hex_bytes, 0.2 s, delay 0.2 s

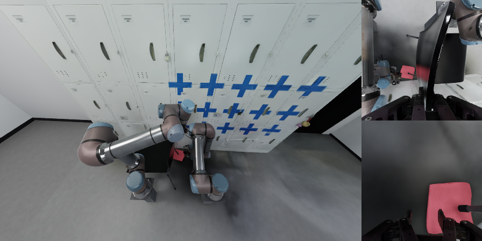R 79 1366 687, -26 96 6, -90 -26 36, 53. L -30 633 512, -22 96 19, -97 -24 6, 13. Camera 1049, 0 71 71, 100 0 0

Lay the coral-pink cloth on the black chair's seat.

7DB8348458008008006EA7FF8577E081D8017FDFE9
